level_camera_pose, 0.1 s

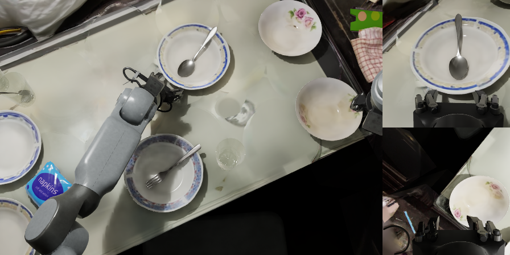R 447 1013 345, 23 96 17, -88 14 45, 57. L -59 1222 523, 28 75 60, 82 14 -55, 69. Camera 1249, 0 96 29, 100 0 0
R612753336523596517412514545057 L485805381528575560582514445069

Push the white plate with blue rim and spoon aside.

R612753336524596517412514544056 L492806388528572563584513448070
